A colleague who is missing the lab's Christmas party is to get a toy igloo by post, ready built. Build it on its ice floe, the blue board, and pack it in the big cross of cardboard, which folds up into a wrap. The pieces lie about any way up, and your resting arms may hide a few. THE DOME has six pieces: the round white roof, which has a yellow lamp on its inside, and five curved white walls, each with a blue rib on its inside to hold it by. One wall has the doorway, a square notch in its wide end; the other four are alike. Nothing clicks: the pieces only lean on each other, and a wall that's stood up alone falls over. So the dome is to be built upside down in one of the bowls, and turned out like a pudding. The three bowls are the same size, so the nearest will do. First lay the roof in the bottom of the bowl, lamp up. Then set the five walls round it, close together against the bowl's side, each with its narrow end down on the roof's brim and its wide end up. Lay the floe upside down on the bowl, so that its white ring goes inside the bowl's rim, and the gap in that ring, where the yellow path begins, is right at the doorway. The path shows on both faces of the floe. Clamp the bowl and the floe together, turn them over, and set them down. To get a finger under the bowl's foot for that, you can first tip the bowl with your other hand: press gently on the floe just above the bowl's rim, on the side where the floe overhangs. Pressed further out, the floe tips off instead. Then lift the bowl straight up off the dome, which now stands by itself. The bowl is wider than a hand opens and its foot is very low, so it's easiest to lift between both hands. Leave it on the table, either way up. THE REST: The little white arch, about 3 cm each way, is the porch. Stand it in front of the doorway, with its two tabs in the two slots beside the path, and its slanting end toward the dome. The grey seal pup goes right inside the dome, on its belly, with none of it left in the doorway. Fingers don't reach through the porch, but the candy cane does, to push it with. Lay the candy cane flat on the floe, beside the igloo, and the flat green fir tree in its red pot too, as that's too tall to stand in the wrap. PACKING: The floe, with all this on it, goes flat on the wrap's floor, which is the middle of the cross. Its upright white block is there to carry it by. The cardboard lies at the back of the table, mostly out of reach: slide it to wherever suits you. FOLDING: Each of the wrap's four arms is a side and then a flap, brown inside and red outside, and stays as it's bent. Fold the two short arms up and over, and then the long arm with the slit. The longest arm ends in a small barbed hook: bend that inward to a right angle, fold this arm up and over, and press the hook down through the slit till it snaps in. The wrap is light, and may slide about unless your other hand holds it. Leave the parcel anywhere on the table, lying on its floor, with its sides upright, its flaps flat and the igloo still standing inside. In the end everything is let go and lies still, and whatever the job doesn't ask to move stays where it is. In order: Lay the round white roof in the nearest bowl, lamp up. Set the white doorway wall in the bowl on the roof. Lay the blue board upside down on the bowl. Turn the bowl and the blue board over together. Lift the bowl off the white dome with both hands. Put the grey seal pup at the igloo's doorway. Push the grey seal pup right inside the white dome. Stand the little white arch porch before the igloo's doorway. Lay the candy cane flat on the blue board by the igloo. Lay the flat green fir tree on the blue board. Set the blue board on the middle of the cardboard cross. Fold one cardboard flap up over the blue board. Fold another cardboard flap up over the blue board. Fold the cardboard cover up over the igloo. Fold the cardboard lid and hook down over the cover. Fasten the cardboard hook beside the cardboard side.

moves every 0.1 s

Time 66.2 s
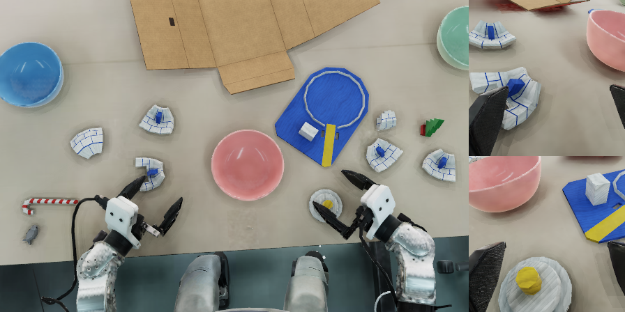C577 R549696281428530563569516571082e576674207 L474694280554524581584482449082e454681199

R500487495500488491480
R500475490499476483480
R504472486498467475467
R508477483496466474475
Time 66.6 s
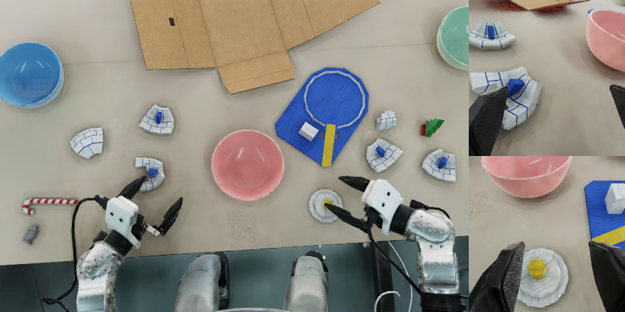C577 R550689277422548539547504588046e583666212 L474694280554524581584482449082e454681199

R516491481494469473485
R522503481492471472500
R517506488495483482500
R509504496498493491500e505487505
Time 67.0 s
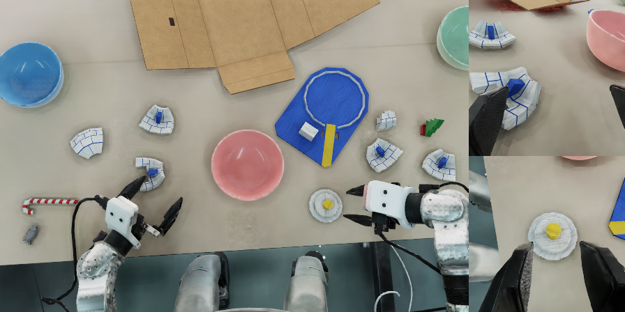C577 R555689271430570512518502598037e589656219 L474694280554524581584482449082e454681199

R503501500e502493501
R503499502
R501497502
R502496503
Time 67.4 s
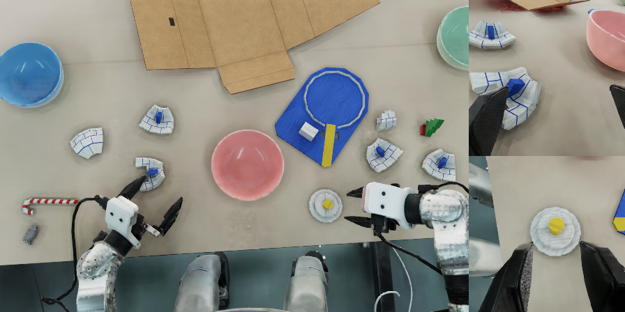C577 R555690271431572511517502598037e589655219 L474694280554524581584482449082e454681199

R502496503
R502496503
R501496503
R501496503
R501496503
R501496503
R501496503
R501497503
R501498503
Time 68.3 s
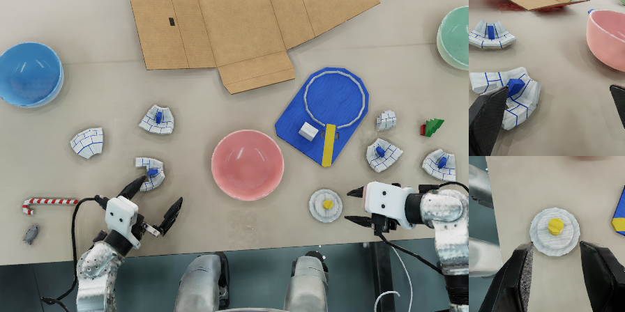C577 R555689271431572511518501598037e590655219 L474694280554524581584482449082e454681199

R501498502
R501498502
R501498502
R501499501
R501499501
R501499501
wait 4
R496509502
R491517502
R491517501
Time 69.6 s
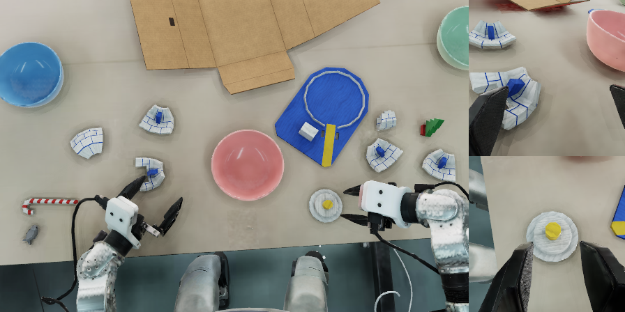C577 R554692272430570512519501598037e589656220 L474694280554524581584482449082e454681199

R493517501
R492515502e499502503
R492515502e499502503
R494511500
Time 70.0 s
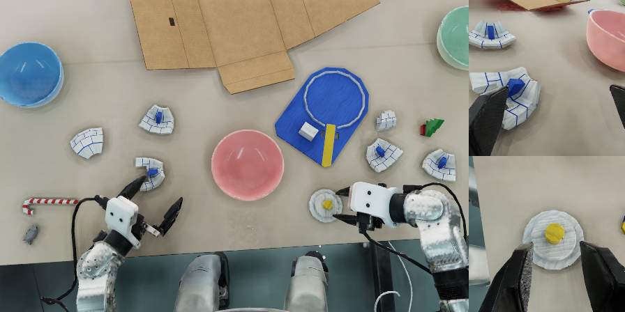C577 R551696272431571512519501598037e589657220 L474694280554524581584482449082e454681199

R494508500
R494507501
R493507501
R494507501
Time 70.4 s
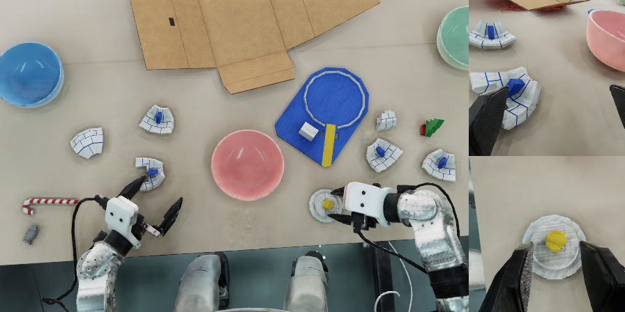C577 R550698272430571512519501598037e588658221 L474694280554524581584482449082e454681199

R494507501
R494507501
R495506500
R497504500
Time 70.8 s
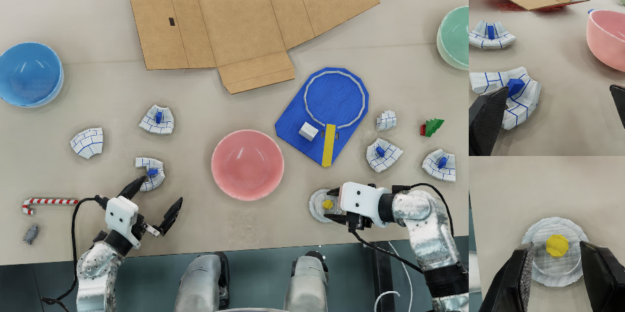C577 R548700273431571512519502598037e588659221 L474694280554524581584482449082e454681199

R498502500
R498502500500500499464
R498502500500500499464
R498502500500500499479
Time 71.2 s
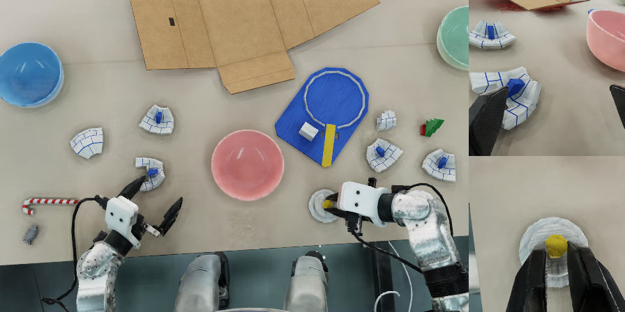C577 R548700273431571513520501598016e588659221 L474694280554524581584482449082e454681199

R498502500500499499486
R498502499500499499486
R498502499500499500486
R498502499
R499502499
hold
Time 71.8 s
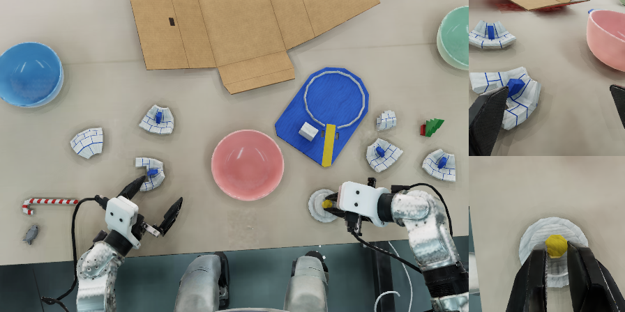C577 R548700273431571513520501598016e587659221 L474694280554524581584482449082e454681199

R499502500
R499502499
R499502499
R499502499
R499502499
R499502499
R499502499
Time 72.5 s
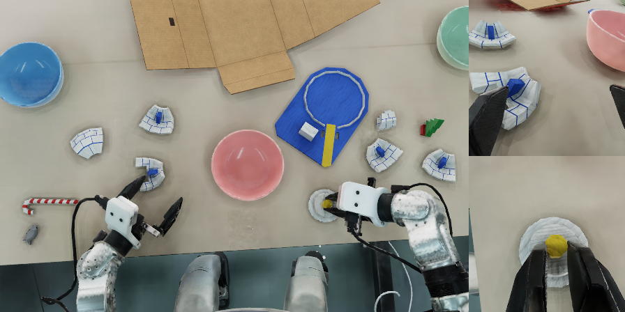C577 R548700273431571513519501598016e587659221 L474694280554524581584482449082e454681199

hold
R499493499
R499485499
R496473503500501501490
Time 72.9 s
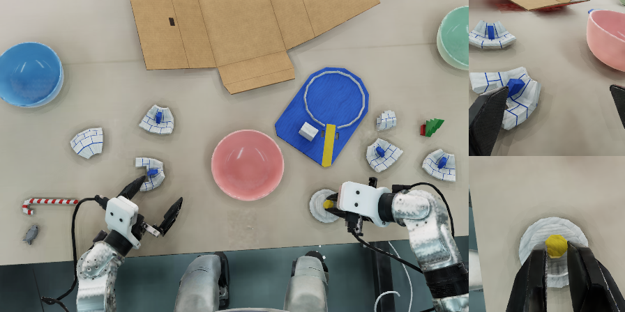C577 R548697273432572513519501598016e588658222 L474694280554524581584482449082e454681199

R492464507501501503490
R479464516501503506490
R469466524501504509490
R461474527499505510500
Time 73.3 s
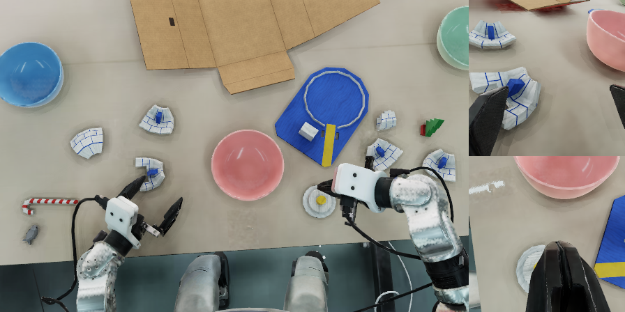C577 R540685280428567517523499597000e588657227 L474694280554524581584482449082e454681199

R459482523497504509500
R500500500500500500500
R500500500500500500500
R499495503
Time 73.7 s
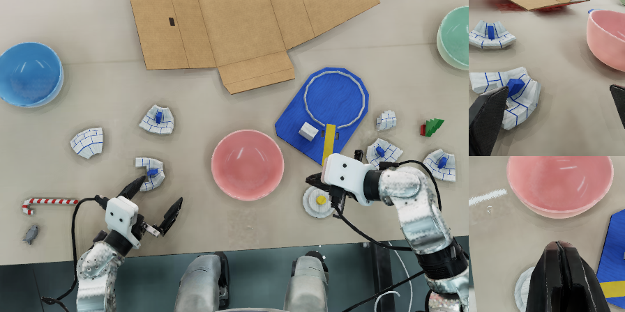C577 R536683283426564518524501597000e586657231 L474694280554524581584482449082e454681199

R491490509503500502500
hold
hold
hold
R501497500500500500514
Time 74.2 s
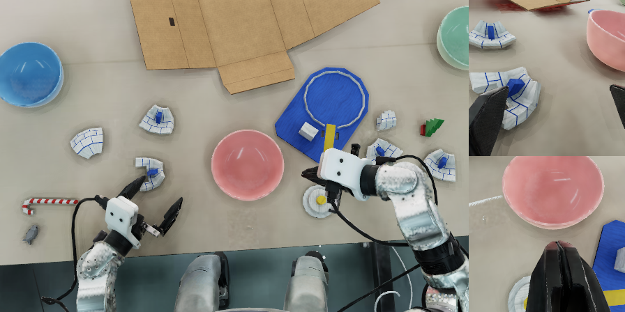C577 R535682284425564519524500597000e586658233 L474694280554524581584482449082e454681199

R504495499500500500512
R505492498500500501520
R506491498500500501512
R504493499500500501506
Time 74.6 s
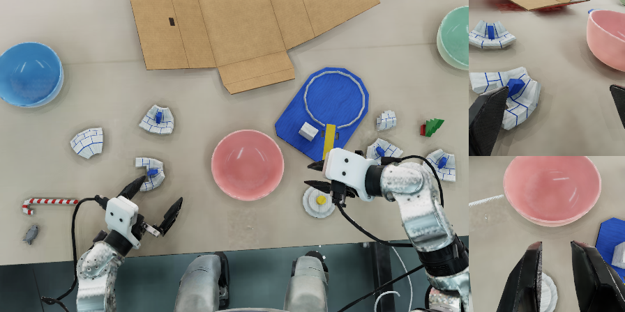C577 R537680283425564519525500597023e586657233 L474694280554524581584482449082e454681199

R502495499
R501497499
R501498500
R500498500
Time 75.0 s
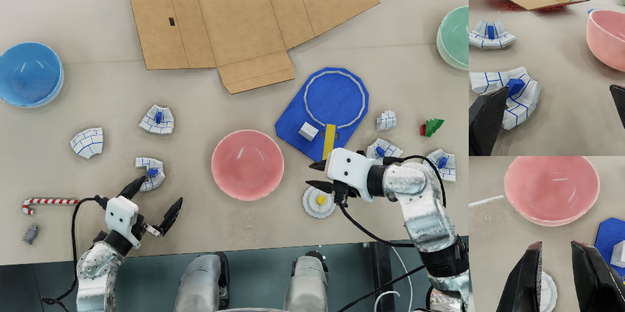C577 R537680283425564519525500597024e587656232 L474694280554524581584482449082e454681199

hold
hold
hold
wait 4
R518510490500499497511
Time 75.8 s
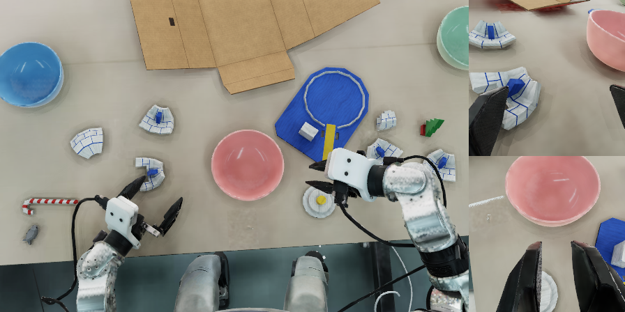C577 R538680283425564519525501597026e587656231 L474694280554524581584482449082e454681199

R536521479499498494511
R543525474499497492508
R540520476501496491500
R524511486501497493500
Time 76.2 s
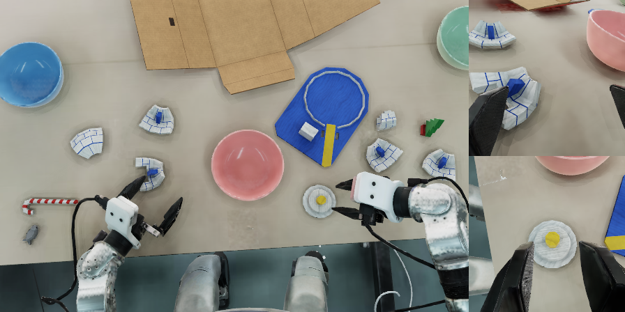C577 R551688274429569514522503597036e590654222 L474694280554524581584482449082e454681199

R511504495502498496500
R504501500
R503502500
R503503499
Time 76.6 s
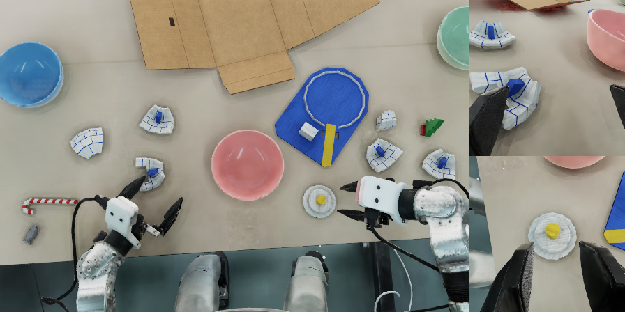C577 R552688273430570514521501598036e590654221 L474694280554524581584482449082e454681199

R502503499
R502503499
R502503499
R502503499
R502503499
R502503499
R501502499
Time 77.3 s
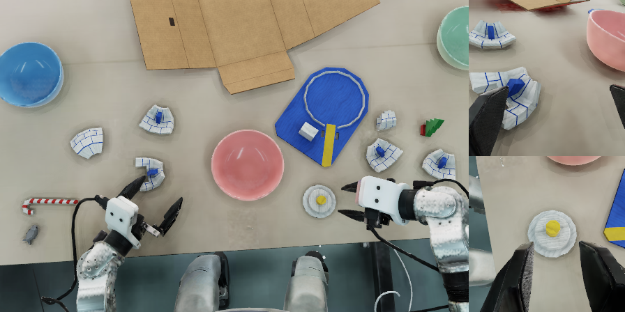C577 R552688273431571514521501598036e590654220 L474694280554524581584482449082e454681199

hold
hold
R496510501500499499500
R492518502
R492517502
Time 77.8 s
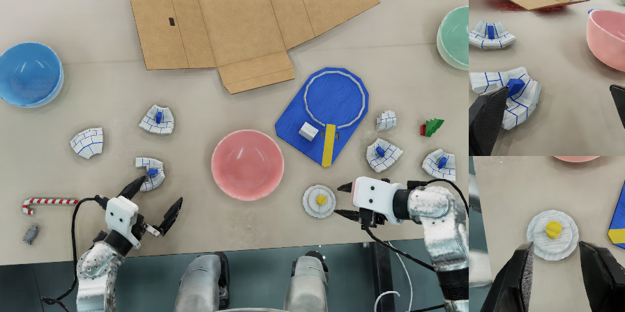C577 R551692274431571514520501598036e589655221 L474694280554524581584482449082e454681199

R492516502499498500500
R492514503
R492514502
R495510500
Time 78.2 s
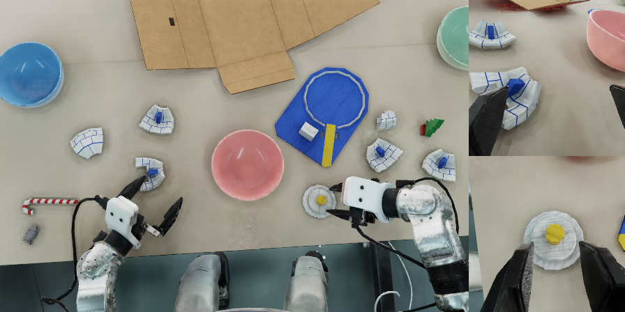C577 R549696274431571512519501598036e588658223 L474694280554524581584482449082e454681199

R494508501
R493507502
R493507502
R495506501
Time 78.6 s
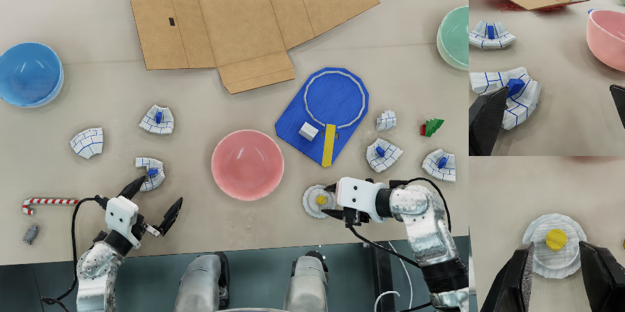C577 R547698274431571512518501598036e587660223 L474694280554524581584482449082e454681199

R494506501
R493506502
R495504501
R497502500
